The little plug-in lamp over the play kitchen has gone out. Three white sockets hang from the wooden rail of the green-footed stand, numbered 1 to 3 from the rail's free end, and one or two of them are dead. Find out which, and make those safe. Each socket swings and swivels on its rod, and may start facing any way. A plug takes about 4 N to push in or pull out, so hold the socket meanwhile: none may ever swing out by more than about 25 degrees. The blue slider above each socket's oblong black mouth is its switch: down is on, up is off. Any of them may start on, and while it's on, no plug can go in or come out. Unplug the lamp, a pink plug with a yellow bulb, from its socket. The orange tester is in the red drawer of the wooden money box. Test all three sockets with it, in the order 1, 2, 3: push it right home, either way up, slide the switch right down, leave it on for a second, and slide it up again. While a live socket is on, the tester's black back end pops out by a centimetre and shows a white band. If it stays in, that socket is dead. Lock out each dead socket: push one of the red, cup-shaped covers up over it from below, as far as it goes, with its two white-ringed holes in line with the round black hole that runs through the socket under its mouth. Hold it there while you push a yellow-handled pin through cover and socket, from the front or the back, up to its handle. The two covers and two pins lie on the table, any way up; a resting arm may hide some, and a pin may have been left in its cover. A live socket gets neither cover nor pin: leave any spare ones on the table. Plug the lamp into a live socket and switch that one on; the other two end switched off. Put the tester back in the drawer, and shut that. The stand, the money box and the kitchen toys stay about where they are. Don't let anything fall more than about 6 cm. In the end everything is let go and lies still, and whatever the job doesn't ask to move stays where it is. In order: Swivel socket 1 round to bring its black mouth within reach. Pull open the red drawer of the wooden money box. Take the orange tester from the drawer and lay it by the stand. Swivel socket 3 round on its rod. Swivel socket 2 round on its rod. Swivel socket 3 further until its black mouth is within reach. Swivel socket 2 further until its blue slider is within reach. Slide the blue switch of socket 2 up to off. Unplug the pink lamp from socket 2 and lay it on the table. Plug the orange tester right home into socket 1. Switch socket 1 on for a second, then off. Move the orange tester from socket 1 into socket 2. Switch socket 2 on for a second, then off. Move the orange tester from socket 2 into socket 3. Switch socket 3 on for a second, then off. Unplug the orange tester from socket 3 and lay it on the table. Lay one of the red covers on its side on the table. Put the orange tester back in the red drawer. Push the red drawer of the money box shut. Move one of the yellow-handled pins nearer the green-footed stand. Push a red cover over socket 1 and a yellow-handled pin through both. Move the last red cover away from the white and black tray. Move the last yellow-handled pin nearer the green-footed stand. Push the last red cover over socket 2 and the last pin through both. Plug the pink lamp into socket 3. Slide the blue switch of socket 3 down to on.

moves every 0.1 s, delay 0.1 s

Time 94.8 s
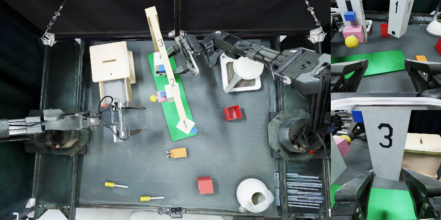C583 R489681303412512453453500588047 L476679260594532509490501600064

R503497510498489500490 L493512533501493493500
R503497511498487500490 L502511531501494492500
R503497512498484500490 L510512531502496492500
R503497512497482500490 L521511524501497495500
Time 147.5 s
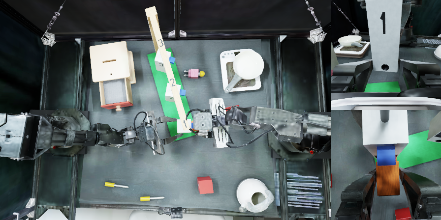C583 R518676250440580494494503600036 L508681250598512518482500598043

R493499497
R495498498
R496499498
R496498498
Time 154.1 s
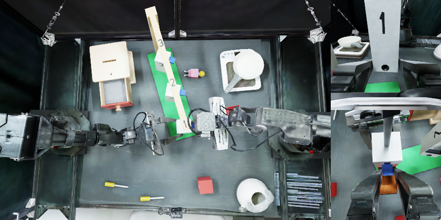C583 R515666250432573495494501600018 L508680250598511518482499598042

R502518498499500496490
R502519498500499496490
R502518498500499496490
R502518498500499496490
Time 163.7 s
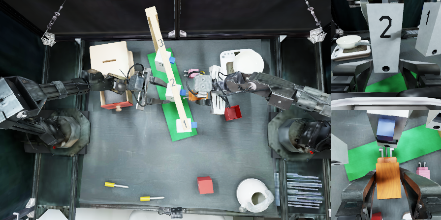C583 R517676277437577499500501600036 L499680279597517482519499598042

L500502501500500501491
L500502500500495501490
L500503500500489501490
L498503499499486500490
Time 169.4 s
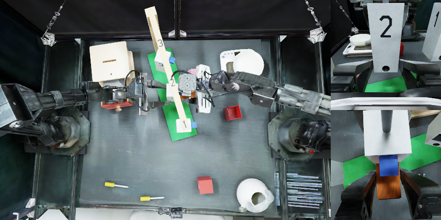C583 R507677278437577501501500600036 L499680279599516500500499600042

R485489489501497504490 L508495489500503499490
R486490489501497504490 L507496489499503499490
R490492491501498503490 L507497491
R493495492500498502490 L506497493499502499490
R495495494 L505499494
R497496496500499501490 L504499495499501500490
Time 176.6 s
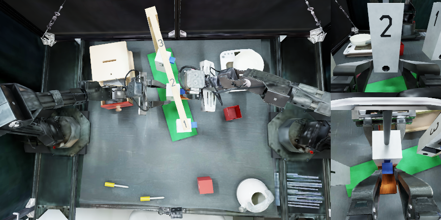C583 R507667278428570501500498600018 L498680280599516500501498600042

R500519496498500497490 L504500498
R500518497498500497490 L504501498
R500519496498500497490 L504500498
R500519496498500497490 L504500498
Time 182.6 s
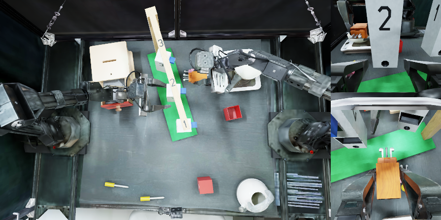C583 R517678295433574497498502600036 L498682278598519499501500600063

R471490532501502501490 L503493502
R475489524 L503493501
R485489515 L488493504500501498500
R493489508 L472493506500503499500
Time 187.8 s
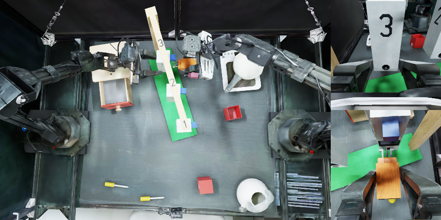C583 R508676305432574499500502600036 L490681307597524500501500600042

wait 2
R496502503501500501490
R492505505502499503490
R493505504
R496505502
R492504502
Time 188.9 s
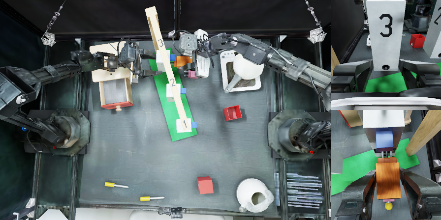C583 R504676307430572500500499600036 L490681308597524499501500600042

R488502498
R490501498
R489501497
R488500497
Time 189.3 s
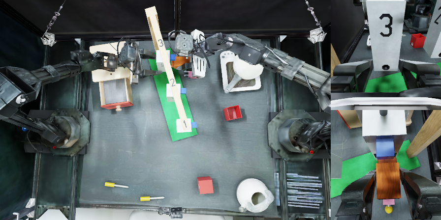C583 R501677307431572500500500600036 L490681308597524500501499600042

R489499498
R491500498
R494499498
R495499498
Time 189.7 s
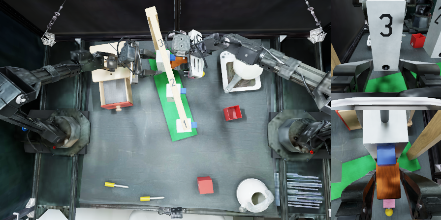C583 R500677307431572500500500600036 L490681308597524500501499600042

R495500498
R495500498
R496499498
R497499498
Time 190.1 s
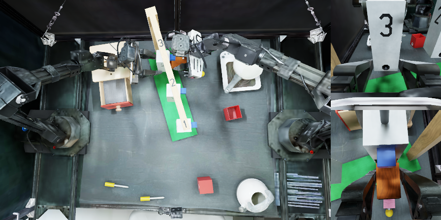C583 R499677307431572500500500600036 L490681308597524500501499600042

R497499498
R497499498
R497499498
R497499498
R497499498
R497499498
R497500498
R497499498
R489497490500498502490 L505498493500502500490
R483495483500497502490 L508498489499503500490
R481495481500497502490 L509498487499504499490
R480495480501497503490 L509498487500504499490
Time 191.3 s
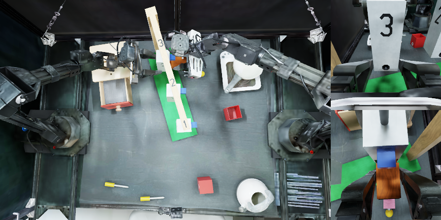C583 R498677307431572500500500600036 L490681308597524500500500600042

R481495480501496503490 L510497487500504499490
R484495483500497503490 L509497489501504499490
R484495482500497502490 L509498488501504499490
R488496486500497502490 L507498491501503499490
R491497490500498502490 L506499493
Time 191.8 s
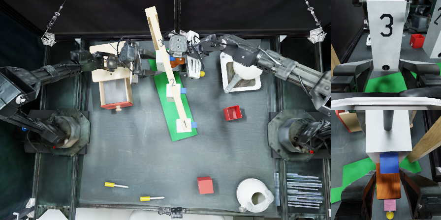C583 R498677306431572500500499600036 L490681308597524499501500600042

R494498492 L504499495501502500490
R495498493499499501490 L504499496
R498499496 L504499497501501500490
R499499497 L502499499
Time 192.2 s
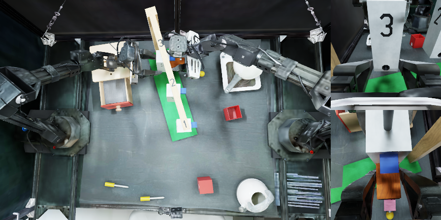C583 R497677306431572500500499600036 L490681308597524499501500600042

R502499499500500500490 L501500500
R503500501 L501500502501500500490
R503500501
R503500500
R503500500
R503500501
R503500501
R503500501
R503501501
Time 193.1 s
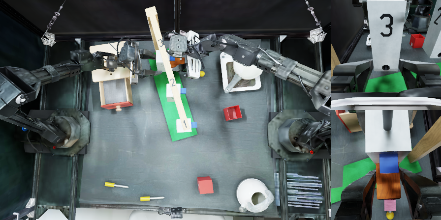C583 R498677306431572500500500600036 L490681308597524499501500600042

R503501500
R502500500
hold
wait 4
R501500500500500500514
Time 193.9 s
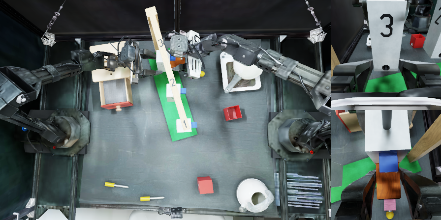C583 R498677307431572500500500600036 L490681308597524499501500600042

R500499499500500500512
R500500499499500500508
R500502499
hold
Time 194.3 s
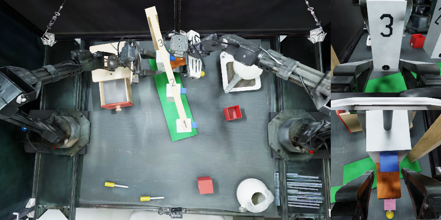C583 R498676306430572500500500600046 L490681308597524499501500600042

hold
R501486500
R501470499
R500454500501500502500
R500448500502500503500
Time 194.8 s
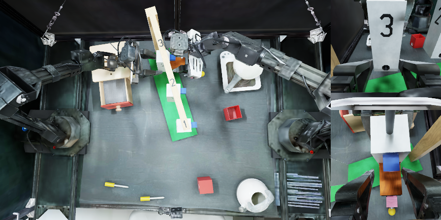C583 R499670305431572499500502600046 L490681308597524499501500600042

R500465501
R499481502
R499492503501501501464
R499494503501501501464
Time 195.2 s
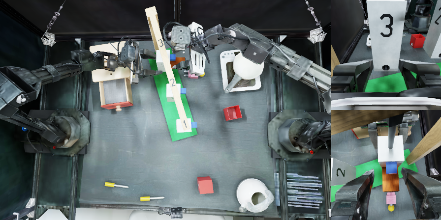C583 R499662305430572499499501600034 L490681308597524499501500600042

R499494503501501501476
R497494499501500501493
R497494499501500501493
R497494498500499501493
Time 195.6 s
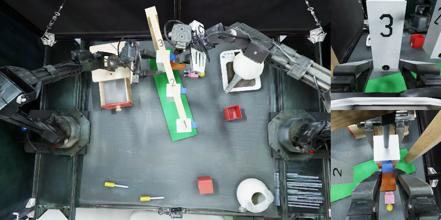C583 R499662306430572500501500600018 L490681308597524499501500600042

R497503498
R497510499
R496515499
R497516499
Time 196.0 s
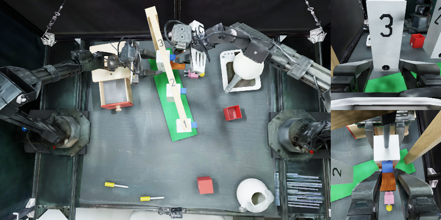C583 R499663307430571501500499600018 L490681308597524499501499600042

R497517498
R497519498
R497521498
R497521498
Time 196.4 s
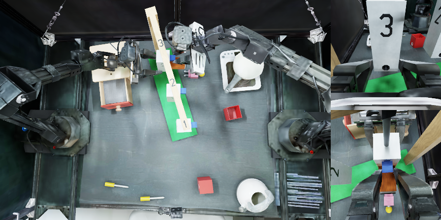C583 R499664307429570501500499600018 L490681308597524499501499600042

R497522498
R497521498
R497521498
R497518498
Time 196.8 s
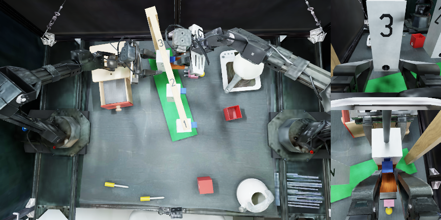C583 R499667307429570501500499600018 L490681308597524499501499600042

R498516497
R498516497
R498516497
R498516497
R498516497
R498516497
R498516497
R498516497
R498516497
R498516497
R498516497
R498516497
R498516497
R498516497
R498516497
R498516497
R498502498499500499490
R499487500499501500490
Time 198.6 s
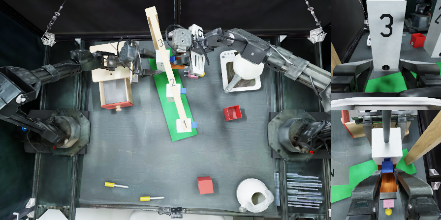C583 R499667307429570501500499600018 L490681308597524499501499600042

R499474501
R498463502501501502490
R498471502501501503490
R497482503501501503490
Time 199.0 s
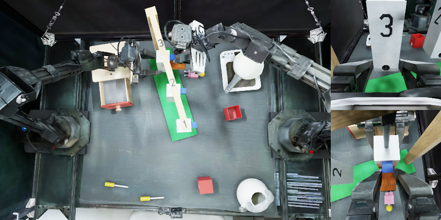C583 R499662306430572500500500600018 L491681307597524499501500600042

R496482504502501504490 L498499502
R496483504502501504490 L498500501
R496482504502501504539 L498500502
R496483504502501504539 L498500502
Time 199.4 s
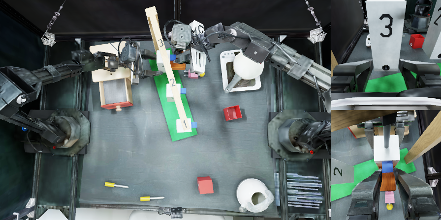C583 R499660306430571500500500600023 L491681307597524499501500600042

R499494502501500502529 L498500501
R502509502499500498509
R502510501
R502510500
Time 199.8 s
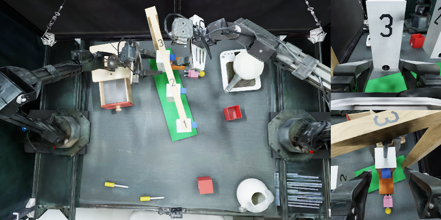C583 R498655307427568502501498600055 L490681308597524499501500600042

R502509501
R502521500
R502534499
R501540499499500498500
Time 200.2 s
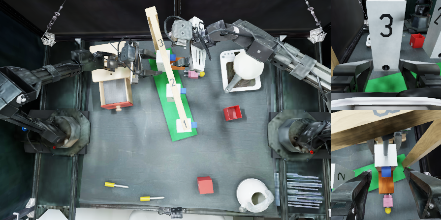C583 R498659307427569502500498600055 L490681308597524499501500600042

R501541498498500498500
R501541497498500498500
R501540496
R501527497
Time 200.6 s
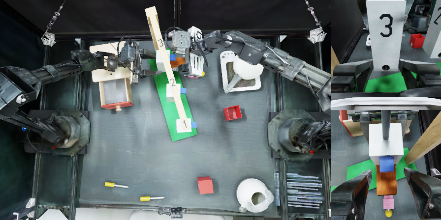C583 R498674307429570501500498600055 L490681307597524499501500600042

R500513497
R500505497
R500505496
R500504496499499499471
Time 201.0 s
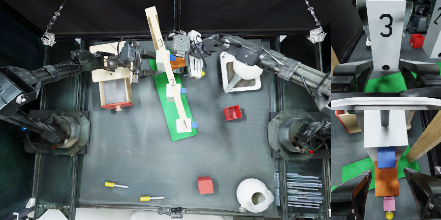C583 R499676307429570501501499600055 L490681307597524499501500600042

R500504496499499499471
R500503498499499499482
R500502498500500499491
R500502498500500499491
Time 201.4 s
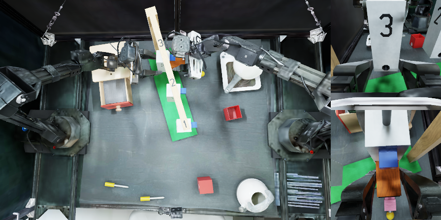C583 R498677307429570501501499600036 L490681308597524499501500600042

R500502499500500499491
R511500498
R521499498
R529496499
R532495500
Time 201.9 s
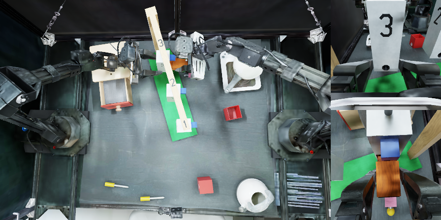C583 R502678306430571500500500600036 L490681307597524499501500600042

R532492492500503501490
R533490484500506502490
R530491481500507502490
R524492475500506501490 L501500500500500500524
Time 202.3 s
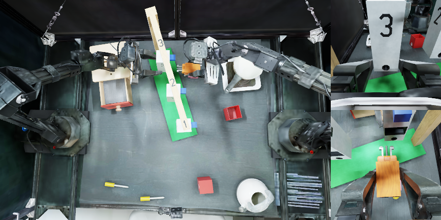C583 R515677300431572502503500600036 L490681307597524499501500600042

R518493469500506501490 L501500500500500500524
R514495462501504501490 L501500500500500500516
R509495475501503501490 L502499497
R508496476501503501490 L502499497
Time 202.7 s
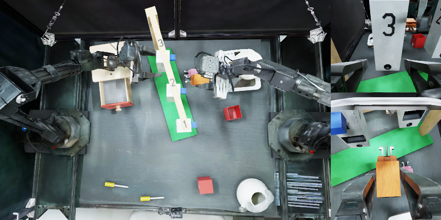C583 R520677288431573504507501600036 L490681308597524500500500600064

R511497473501504501490 L501500497
R512497465501504500490 L502500497
R508497474 L502499498
R508497475 L488497498
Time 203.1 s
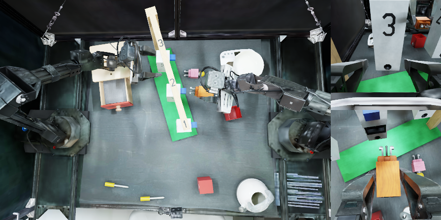C583 R523676278432573507511501599036 L490681308597524500500500600064

R510498473501503501490 L476495498
R511497465501503501490 L465492501
R507498475 L473495503
R507499476502501500490 L480493490502496501492
